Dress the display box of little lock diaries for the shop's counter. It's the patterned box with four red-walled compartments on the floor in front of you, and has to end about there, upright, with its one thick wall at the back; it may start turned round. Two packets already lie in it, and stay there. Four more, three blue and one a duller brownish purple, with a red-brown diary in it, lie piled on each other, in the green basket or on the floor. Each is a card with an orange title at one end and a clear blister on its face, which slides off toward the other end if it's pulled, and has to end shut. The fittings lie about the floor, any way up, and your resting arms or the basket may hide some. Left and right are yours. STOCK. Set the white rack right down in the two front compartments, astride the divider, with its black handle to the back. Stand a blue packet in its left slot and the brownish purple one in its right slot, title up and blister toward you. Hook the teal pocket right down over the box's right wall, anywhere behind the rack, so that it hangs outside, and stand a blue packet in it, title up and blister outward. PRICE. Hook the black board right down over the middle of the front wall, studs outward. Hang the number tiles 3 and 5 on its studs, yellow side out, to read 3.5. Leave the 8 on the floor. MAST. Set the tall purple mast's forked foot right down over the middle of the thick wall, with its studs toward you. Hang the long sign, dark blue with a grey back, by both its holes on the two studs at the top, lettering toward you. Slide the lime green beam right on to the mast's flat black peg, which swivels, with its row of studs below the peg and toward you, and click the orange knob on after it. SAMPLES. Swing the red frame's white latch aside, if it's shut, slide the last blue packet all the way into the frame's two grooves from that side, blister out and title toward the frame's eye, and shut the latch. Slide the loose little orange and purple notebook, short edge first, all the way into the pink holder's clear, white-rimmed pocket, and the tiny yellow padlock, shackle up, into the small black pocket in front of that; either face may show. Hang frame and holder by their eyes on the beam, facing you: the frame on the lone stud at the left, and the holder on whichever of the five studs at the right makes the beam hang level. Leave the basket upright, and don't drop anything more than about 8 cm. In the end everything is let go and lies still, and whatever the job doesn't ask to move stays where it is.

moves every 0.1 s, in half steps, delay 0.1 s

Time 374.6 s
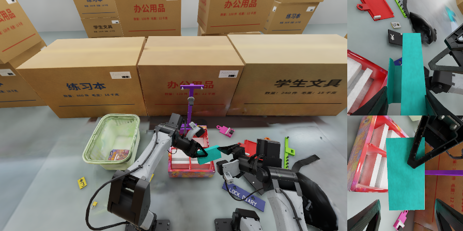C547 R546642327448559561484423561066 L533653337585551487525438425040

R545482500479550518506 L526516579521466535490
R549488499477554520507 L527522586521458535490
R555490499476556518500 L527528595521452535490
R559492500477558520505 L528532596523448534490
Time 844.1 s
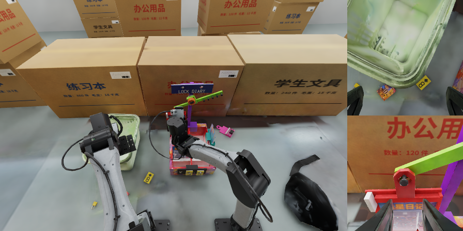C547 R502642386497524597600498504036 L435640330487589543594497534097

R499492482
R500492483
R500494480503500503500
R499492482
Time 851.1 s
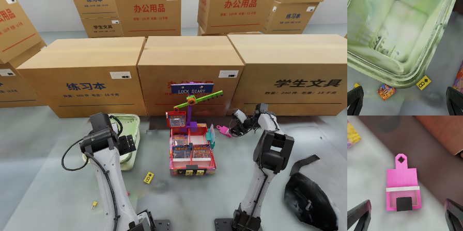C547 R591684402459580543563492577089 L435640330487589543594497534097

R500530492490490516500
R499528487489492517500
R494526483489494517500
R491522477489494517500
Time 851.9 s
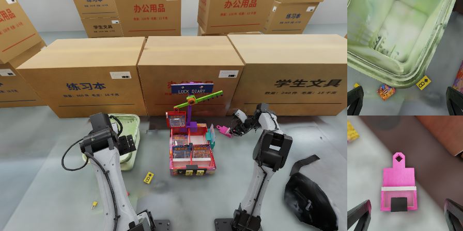C547 R592686403455580540561494579089 L435640330487589543594497534097

R494514486493498510500
R494504492497498506500
R494498497
hold
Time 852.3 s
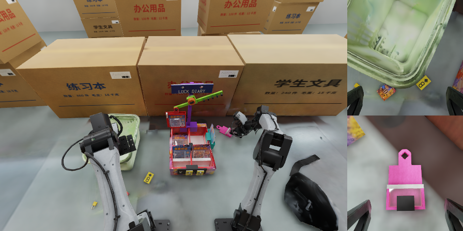C547 R592688401451579537560500580089 L435640330487589543594497534097

hold
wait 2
R492520511500500497496
R484536518501500496500
R483542520
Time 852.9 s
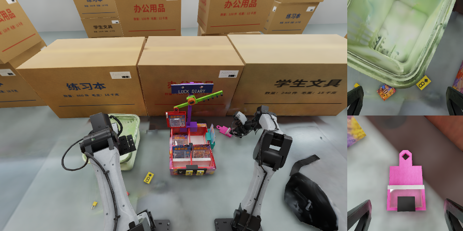C547 R592688402451579538560498580086 L435640330487589543594497534097

R480554517
R480554514
R484550510
R489542509
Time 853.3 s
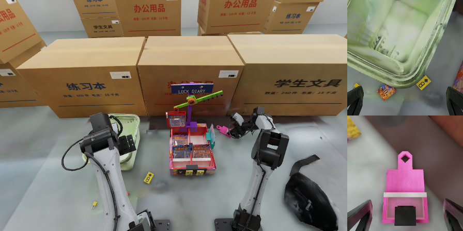C547 R589694404451578538559498581086 L435640330487589543594497534097

R493532507
R494530506
R494532506494504497500
R490536504493504499500
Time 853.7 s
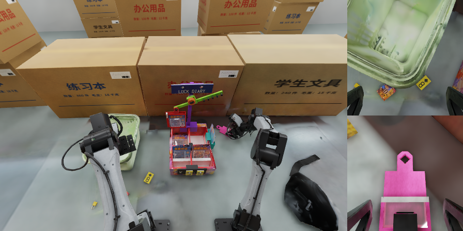C547 R588696405451578539560498580086 L435640330487589543594497534097

R490538504493502499500
R490534504494502497500
R494526506
R497518506
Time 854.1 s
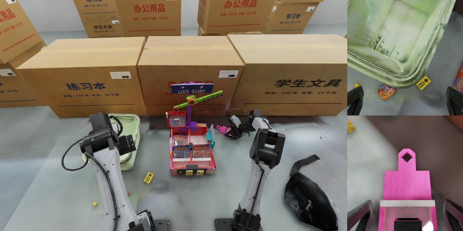C547 R587699405450578537559500580086 L435640330487589543594497534097

R499516504
R499514504
R499516504
R499514501
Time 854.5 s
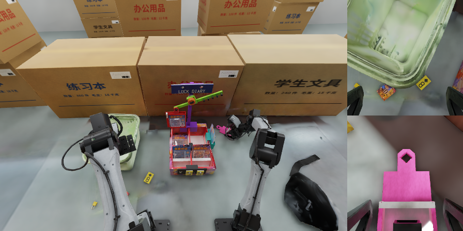C547 R587700405451579537560500580086 L435640330487589543594497534097

R500510500
R501506499
R500506497
R500504497
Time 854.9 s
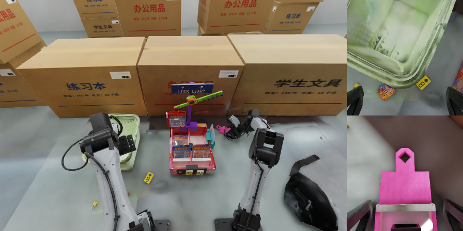C547 R587701406452580537560499580086 L435640330487589543594497534097

R500504497
hold
hold
R496502490496500501466
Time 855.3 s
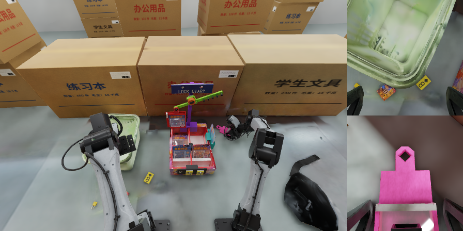C547 R587701405452580537561500580086 L435640330487589543594497534097

R493504482492500503466
R493472484493500504482
R493440487496500504489
R496410473492506511489
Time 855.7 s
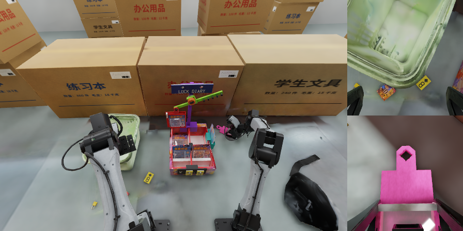C547 R586701404451580535561502580064 L435640330487589543594497534097

R501384462490514516489
R503358438490524521490
R503368452497520517490
R504368434494524523490
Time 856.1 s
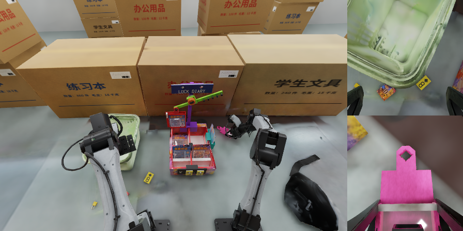C547 R586691397449580531566513574063 L435640330487589543594497534097

R496378417489528525490
R486382390480532531490
R477374378482532530490
R472370381486532528490
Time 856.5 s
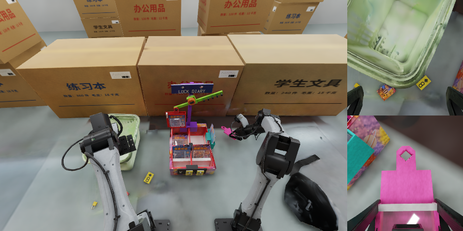C547 R586679383446578531574527562063 L435640330487589543594497534097

R466388390489528525490
R464408402490522524490
R466424412490520521490
R474442438494514517490
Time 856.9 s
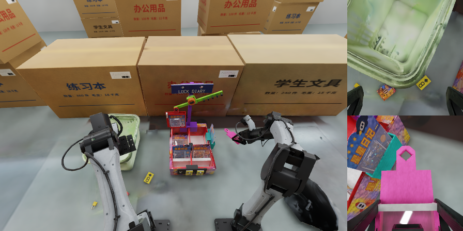C547 R582667367443576532578537550064 L435640330487589543594497534097

R472444435496514513490
R469442429499512513490
R462438417496514513490
R470440436500512511490
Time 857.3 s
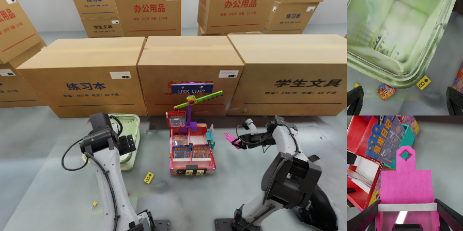C547 R579663357442575532579543543064 L435640330487589543594497534097

R466446435500510511490
R463454429497510511490
R455456415496510510490
R463456435500508508490
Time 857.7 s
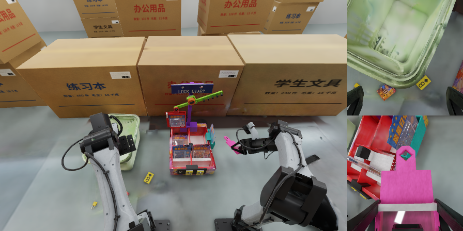C547 R574659347442575532580546538064 L435640330487589543594497534097

R460458435500506506490
R456466431499504507490
R446470418497502506490
R456470434
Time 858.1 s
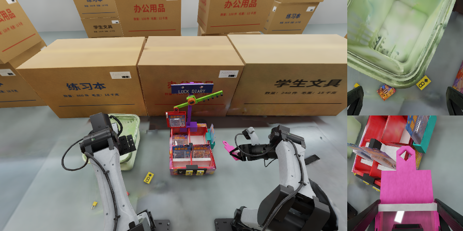C547 R569656338442575532581548535064 L435640330487589543594497534097

R452474435501498501490
R446482432500494500490
R438486421500492500490
R436488419504484496490
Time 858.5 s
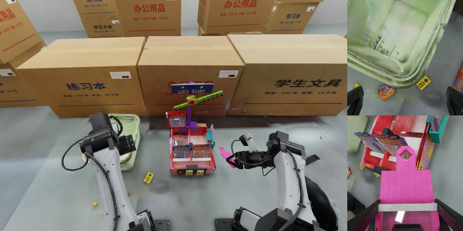C547 R561654328441575531580548537064 L435640330487589543594497534097

R433494422504478493490
R438500429504476493490
R438504435504470493490
R439508439506464492490
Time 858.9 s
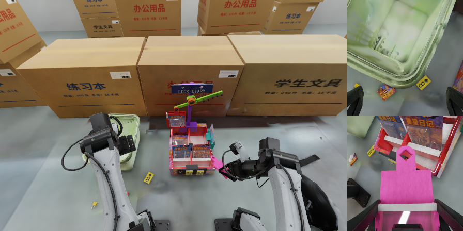C547 R550654318440576524575544550064 L435640330487589543594497534097

R439512448508458492490
R443514455511456491490
R449516466517458491490
R450516476520458491490
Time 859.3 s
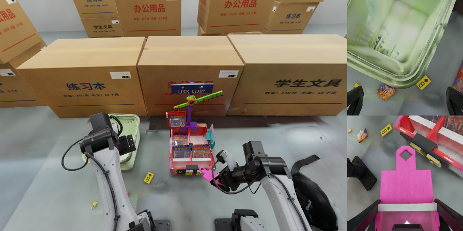C547 R538658309438578507560541569064 L435640330487589543594497534097

R449516483524458493490
R446516492527458496490
R442520499530458499490
R436524507534460500490
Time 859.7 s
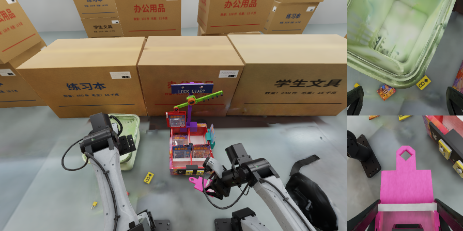C547 R529662303441580496540534585064 L435640330487589543594497534097

R429528514537462503490
R425528519538464507490
R439516524534476508490
R436514530535482513490
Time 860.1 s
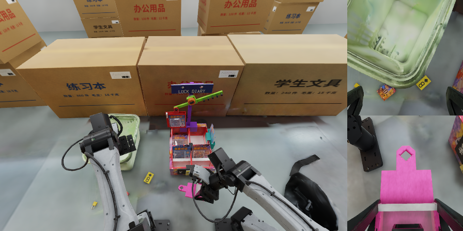C547 R518670301444582491519524595064 L435640330487589543594497534097

R431518533537484514490
R421528531537480514490
R424536531534484514490
R427538531533490516490
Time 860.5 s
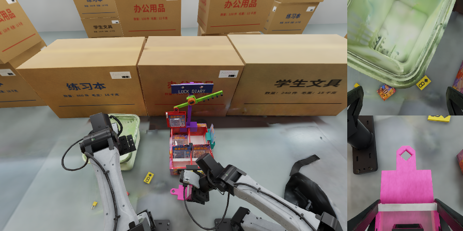C547 R509679301444582492507514599064 L435640330487589543594497534097

R432540528530492516490
R446518528524496516490
R451512533523500517490
R455508534523502517490
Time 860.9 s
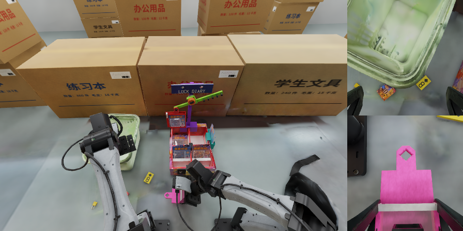C547 R503688302444583495503508600064 L435640330487589543594497534097

R459514527520500514490
R463512526517502514490
R465502527517502514490
R470490524514502514490
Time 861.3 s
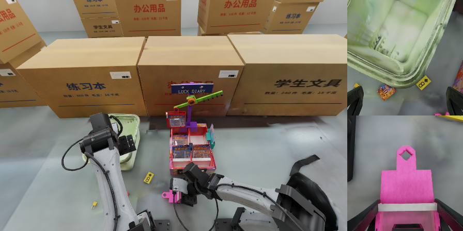C547 R500695303444582497502505600064 L435640330487589543594497534097

R476488521513502513490
R483490517511500511490
R487496513508500508490
R489498511508500508490
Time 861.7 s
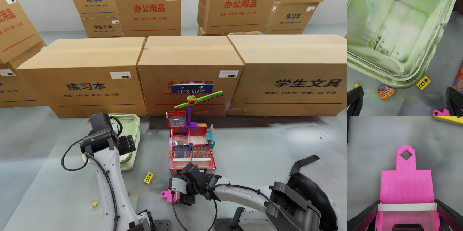C547 R499696304443582499502503600064 L435640330487589543594497534097

R486498511508500508490
R487494513508500508490
R484488513508500508490
R484482513509500511490
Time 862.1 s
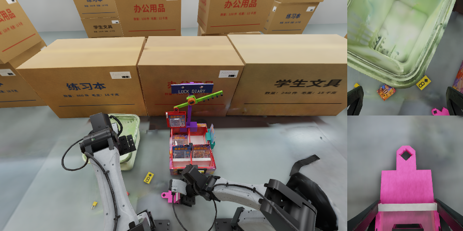C547 R499699304443582499503503600064 L435640330487589543594497534097

R486482511507500510490
R487482510508500508490
R487482510508500508490
R489484511507500507490
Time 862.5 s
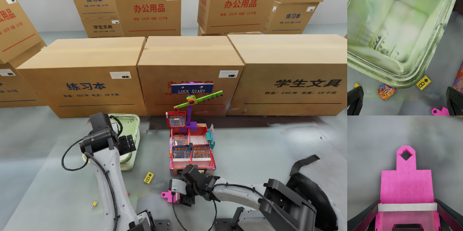C547 R498698304442581500502502600064 L435640330487589543594497534097

R492486508506500506490
R494488506504500504490
R496490504
R497492503
